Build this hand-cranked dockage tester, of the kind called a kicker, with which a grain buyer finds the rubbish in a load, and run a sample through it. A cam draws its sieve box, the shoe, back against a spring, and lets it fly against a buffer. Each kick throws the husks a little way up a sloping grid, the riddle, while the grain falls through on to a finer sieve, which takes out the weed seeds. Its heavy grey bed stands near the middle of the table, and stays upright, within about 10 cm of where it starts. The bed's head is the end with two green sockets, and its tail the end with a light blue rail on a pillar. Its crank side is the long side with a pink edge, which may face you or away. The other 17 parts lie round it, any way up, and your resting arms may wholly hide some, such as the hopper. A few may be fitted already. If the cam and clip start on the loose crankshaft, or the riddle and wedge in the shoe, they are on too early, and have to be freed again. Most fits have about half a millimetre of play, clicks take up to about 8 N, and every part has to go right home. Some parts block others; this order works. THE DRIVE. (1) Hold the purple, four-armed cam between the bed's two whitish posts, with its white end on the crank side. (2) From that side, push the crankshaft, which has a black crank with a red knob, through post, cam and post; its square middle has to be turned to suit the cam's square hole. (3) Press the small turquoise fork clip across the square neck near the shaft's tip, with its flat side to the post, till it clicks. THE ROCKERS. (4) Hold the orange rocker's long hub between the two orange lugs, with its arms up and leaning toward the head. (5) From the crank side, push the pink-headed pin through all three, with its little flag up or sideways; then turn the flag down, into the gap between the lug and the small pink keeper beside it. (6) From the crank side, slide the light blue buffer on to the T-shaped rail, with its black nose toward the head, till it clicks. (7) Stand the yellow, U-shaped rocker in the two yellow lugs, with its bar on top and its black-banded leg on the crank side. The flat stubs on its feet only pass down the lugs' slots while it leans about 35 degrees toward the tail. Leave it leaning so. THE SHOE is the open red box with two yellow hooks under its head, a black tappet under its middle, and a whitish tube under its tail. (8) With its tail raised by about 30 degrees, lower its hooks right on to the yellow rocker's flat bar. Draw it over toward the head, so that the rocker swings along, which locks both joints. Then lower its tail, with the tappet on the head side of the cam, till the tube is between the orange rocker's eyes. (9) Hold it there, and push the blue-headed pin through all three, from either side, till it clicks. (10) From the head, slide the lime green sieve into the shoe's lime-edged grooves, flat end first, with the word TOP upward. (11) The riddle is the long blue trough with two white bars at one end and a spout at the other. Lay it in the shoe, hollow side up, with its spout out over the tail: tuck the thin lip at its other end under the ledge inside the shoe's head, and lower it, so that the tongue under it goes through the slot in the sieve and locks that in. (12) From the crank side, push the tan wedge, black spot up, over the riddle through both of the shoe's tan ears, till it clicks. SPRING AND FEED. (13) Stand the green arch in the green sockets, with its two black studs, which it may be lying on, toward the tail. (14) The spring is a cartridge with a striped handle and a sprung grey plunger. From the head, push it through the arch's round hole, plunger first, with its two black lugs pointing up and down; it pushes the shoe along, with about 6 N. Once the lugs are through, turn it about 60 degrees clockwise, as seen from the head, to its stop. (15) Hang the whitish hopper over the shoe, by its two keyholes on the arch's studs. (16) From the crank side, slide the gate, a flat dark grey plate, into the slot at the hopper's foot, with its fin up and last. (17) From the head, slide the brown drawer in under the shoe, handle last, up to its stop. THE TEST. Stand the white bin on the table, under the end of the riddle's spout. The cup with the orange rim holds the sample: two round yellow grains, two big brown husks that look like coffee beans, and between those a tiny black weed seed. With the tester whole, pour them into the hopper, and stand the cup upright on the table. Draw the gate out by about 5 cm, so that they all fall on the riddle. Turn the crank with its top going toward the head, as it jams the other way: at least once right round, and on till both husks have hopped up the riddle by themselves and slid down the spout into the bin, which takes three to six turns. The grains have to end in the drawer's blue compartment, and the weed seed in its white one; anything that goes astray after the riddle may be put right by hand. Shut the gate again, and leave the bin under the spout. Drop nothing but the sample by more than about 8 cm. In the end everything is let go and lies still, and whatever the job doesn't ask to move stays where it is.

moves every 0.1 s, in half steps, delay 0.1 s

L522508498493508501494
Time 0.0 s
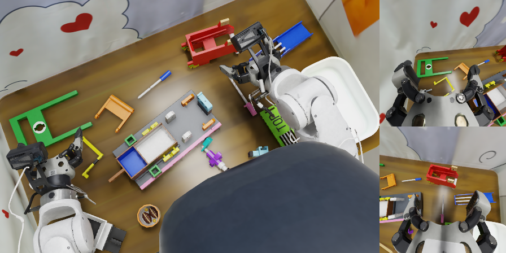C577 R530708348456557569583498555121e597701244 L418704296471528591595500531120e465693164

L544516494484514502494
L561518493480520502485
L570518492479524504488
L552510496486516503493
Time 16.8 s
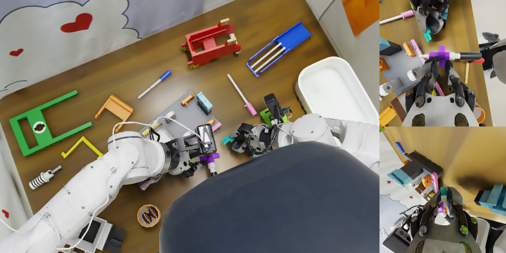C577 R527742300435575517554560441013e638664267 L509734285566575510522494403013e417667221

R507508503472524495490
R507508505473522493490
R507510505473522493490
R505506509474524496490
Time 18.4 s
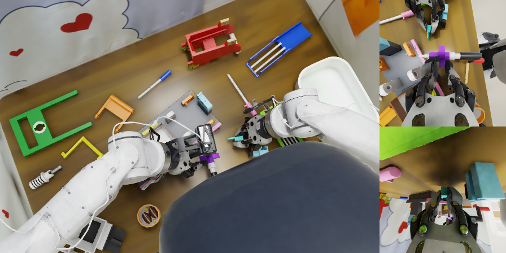C577 R532752301451587492517500402013e630676266 L509734285566575510522494403013e417667221

R499514502
R498508499
hold
hold
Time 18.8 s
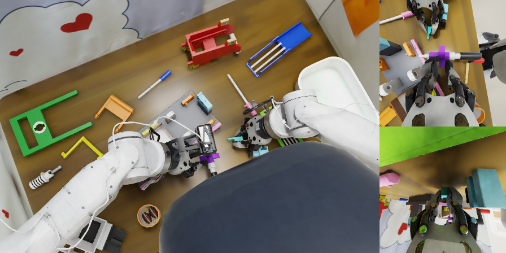C577 R532754301451587492517500402013e630677266 L509734285566575510522494403013e417666221

hold
R500500500500502500514 L492490510498494506490
R500500500500502500506 L484480517496486509490
L475468529496480514490
L468464534496476516490
R504484502 L467462538494474515490
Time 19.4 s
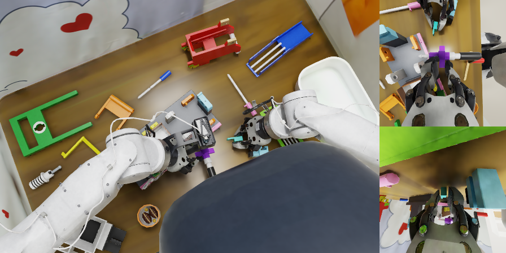C577 R532754301451587492517500401019e630677266 L505731288558580514534492406013e416664222

R506470502 L467466538493474517490
R503456503498506499500 L469470539495474517490
R500448500494512498500 L472470536493474517490
R486448496491518496500 L471474533494476515490
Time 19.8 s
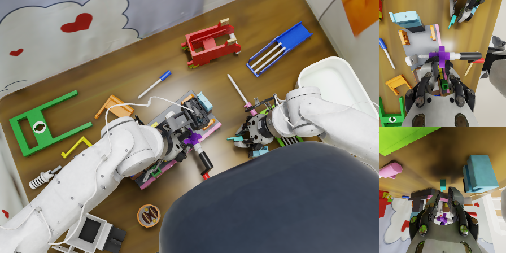C577 R533747300451587492513498401019e631675266 L497726295544588519553492415013e416661226

R476454496489526495500 L472474536496476516490
R466454494486530496505 L477478529495480513490
R464454492486530496505 L486480524497486507490
R462454493486530496506 L489490515498492504490
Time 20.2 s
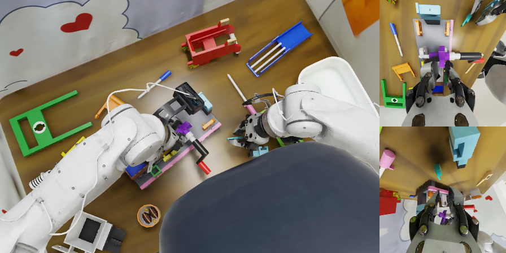C577 R529739299454588492493488401021e629676267 L492722300532593521566495425013e418659230

R460456492486530496500 L497494507
R460456492486532498500e472516521 L500496504
R462456488484532498500e472510530 L500496504
R464456492485530494505
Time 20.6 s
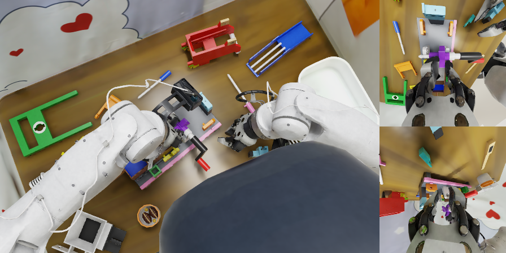C577 R522731297455589493468477408026e623681269 L491721301530593521567495426013e418658231

R461454490484530496505
R461456490486530496505e465504537 Le495484507
R464460492488526497500e471492544 Le493482506
R479472498494514498500 L496502500
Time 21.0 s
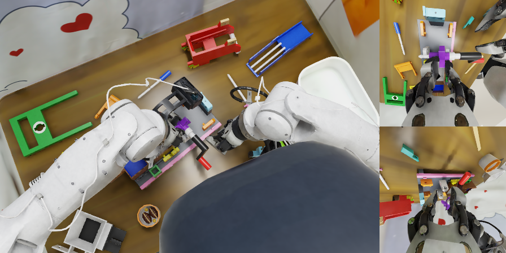C577 R515723295458590493447469421032e616683275 L492720302531593521567495426013e418657232

R482478497494514498500 L496504498
R483480495493516497500
R480478496494512500500e489480537
R486484498494510500500e498470540
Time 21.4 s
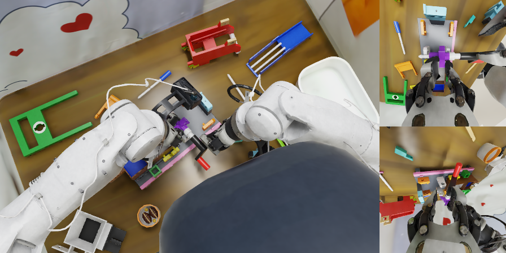C577 R511718294459591492438465430032e612683279 L491721301530593521567495426013e418656232

R496490505499508497500
R493490501499508497500
R492488499496508498500 Le496486505
R488486497496508498500e496478526 Le496486505
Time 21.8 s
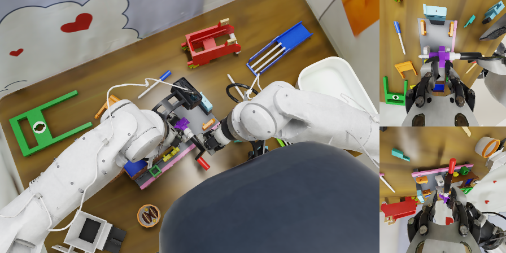C577 R510716294459591492433464435032e611679285 L491721301530593521567495426013e418656232

R490490498496508498500e498474530
R498494506
R500498504
R500500504
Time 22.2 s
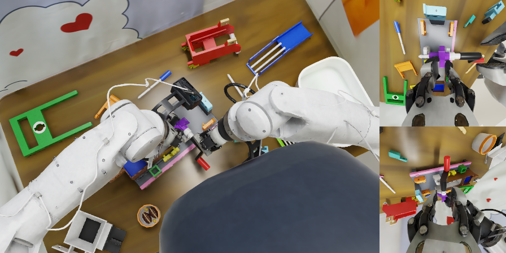C577 R508714293460591492430463439032e610677288 L491721301530593521567495426013e417654233

hold
hold
hold
hold
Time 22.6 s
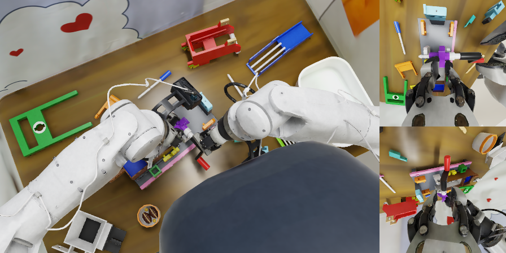C577 R508714293460591492430463439032e610677288 L491721301530593521567495426013e417654233

R496514500
R490526498502500501500
R490528494
R494516493
R493514495
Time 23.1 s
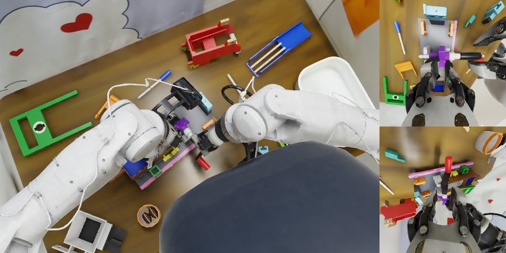C577 R507718293459591493430464439032e609678287 L491721301530593521567495426013e417654233

R493514497e496498505
R493516495e496498505
R496514500
R494514500
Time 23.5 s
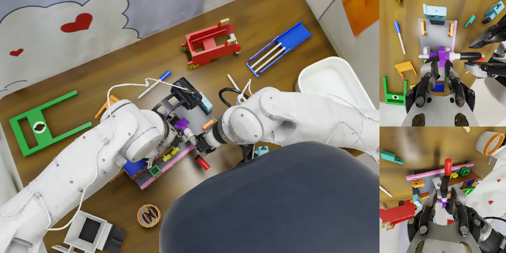C577 R506721293459591492430464439032e609678287 L491721301530593521567495426013e417654233

R493514497
R495508496
R497504497500498500468
R498500499500498500468
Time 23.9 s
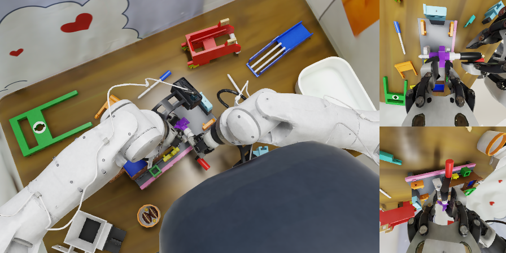C577 R505723293460591493430464438026e608679287 L491721301530593521567495426013e417654233

R498500499500500500481
R498500499500500500482
R498500499500500500482
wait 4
R504500495 L499500502
R508500490 L498500504
R512498486 L495500507
R517500481 L490500509
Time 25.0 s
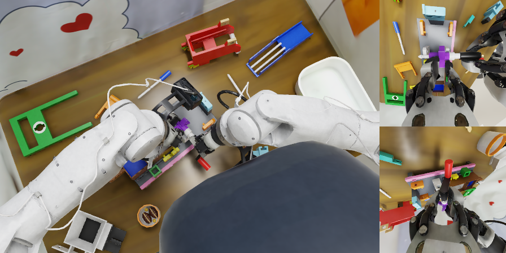C577 R505723292459591493430464438019e608679287 L491721301531593521567495426013e417654233

R521500476 L486500512
R521498476 L490500513
R523498477 L489498515
R523498477 L490498513
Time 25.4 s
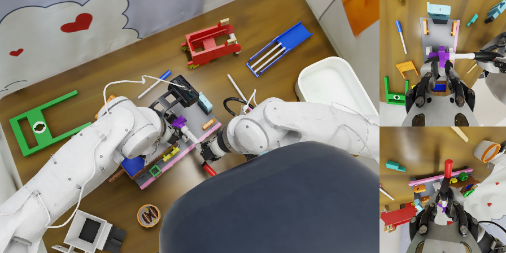C577 R509723287460591493430464438019e613678285 L489721303530593521567495426013e417654233

R522498479 L494498510
R518500482 L496498509
R515500485 L496498509
R510500491 L498498506
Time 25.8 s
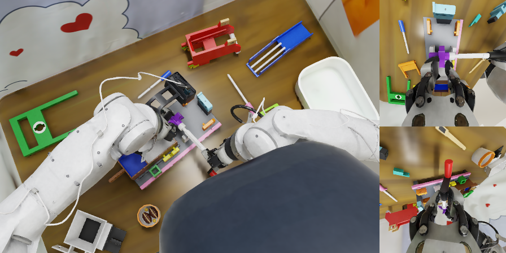C577 R512722284460591493430464438019e616677283 L487721305530593521567495426013e417654233

R509498493 L500498506
R510498491e508504486 L500498506
R511498489e509506484 L497498507
R510500487 L497498507
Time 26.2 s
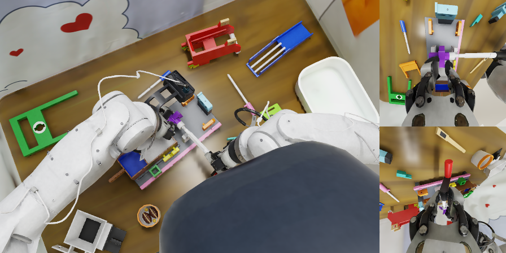C577 R514722282460591493430464438019e618677281 L487721306530593521567495426013e417653233

R508500490 L498498506
R505500498
hold
hold
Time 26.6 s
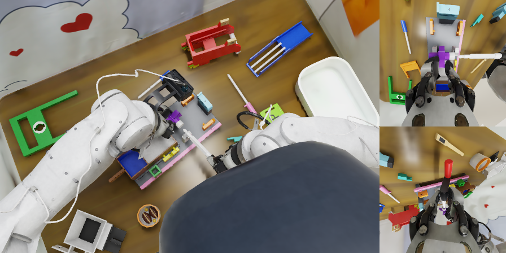C577 R516722280460591492430464438019e620677280 L486721306530593521567495426013e417653233

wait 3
R504520491497502507490 L505506498498502506490
R507540483495504513490 L509514495495506511490
R515550474491506511490 L508518492495506513490
R514544478492506510490e528514434 L503516493495504511490
R514538482493504506490e519516439 L502514494496504509490
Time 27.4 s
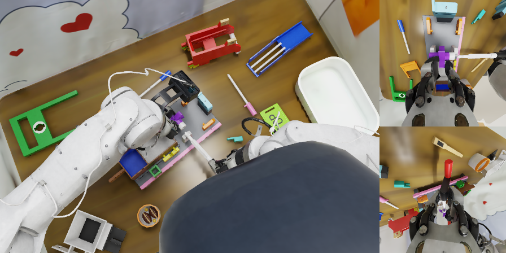C577 R516728278452587492432457440019e625677272 L488723306526595518566497425013e420653236

R509530484491504505490 L502512496497504507490
R504520491494504504490 L501508498498502506490e505484513
R503516493497504503490 L499508497498502506490e503482514
R503514493498502504490e505508467 L499506497500502506490
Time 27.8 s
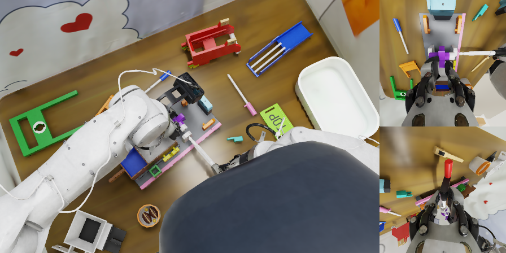C577 R518734275448585490433451444019e629679263 L488725305521596516564498423013e422652239

R503516493498500506490e504510465 L502508496498502506490
R504516491496502505490 L502508496498502506490
R505516493 L500508496
R503512493497502503490 L497508497498500504490
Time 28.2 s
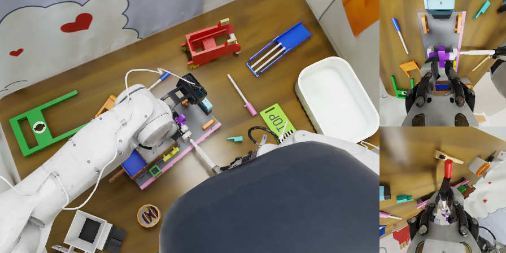C577 R518736274445583489434449445019e630680258 L489725305519597514563499422013e423651241

R502506496e500506480 L499506497e502484510
R501504498e497506486 L499504497e501484509
L496502500
L496502498
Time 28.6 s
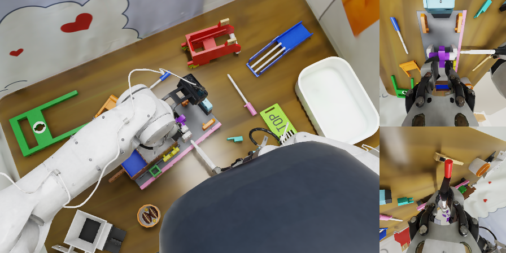C577 R518738274444582489434447446019e630680255 L489726305518597514563500423013e423649242

L499502497
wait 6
R498500504 L498506499500502500490
R495500507 L499512497
R494500508 L498514499
R492500508 L498514499
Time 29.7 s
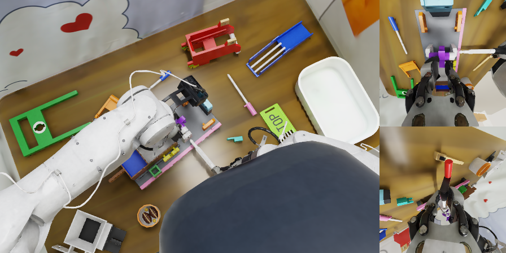C577 R518738274444582488434447447019e630681255 L489727304517598514562500422013e424649242

R496500505e491512490 L497512501
Re493510486 L499510502
L499512502
L502516501
